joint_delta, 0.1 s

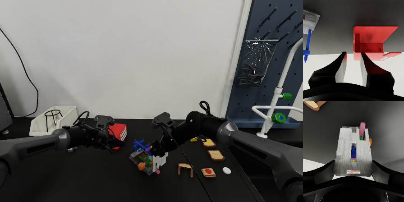R joints 24 113 -93 24 42 -36, 450 -50 147, 45 46 -76, -73 69 -1, 74. L joints -16 117 -84 14 19 -18, 530 169 103, 75 -15 -64, 19 98 -1, 23. Camera -1 -16 531, 92 0 -39, 0 -100 0

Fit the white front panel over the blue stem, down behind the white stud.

R498500508505491494459 L500500500500500500501
